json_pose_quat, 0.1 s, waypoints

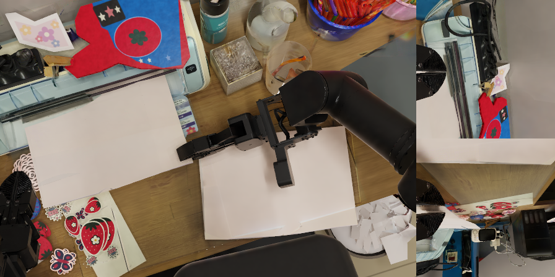R 320 17 61, 2 96 -26, 9 26 96, 9. L 332 291 253, 82 -17 -55, -21 -98 0, 0. Camera 150 23 1172, 16 -5 -98, -31 -95 0
{"right": {"position": [0.320, 0.017, 0.061], "rotation": [0.022, -0.042, -0.794, -0.606], "gripper": 0.009}, "left": {"position": [0.332, 0.291, 0.253], "rotation": [0.049, 0.875, -0.093, 0.473], "gripper": 0.000}}

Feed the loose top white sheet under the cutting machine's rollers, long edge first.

{"right": {"position": [0.329, 0.018, 0.060], "rotation": [0.026, -0.044, -0.792, -0.608], "gripper": 0.000}, "left": {"position": [0.332, 0.290, 0.253]}}
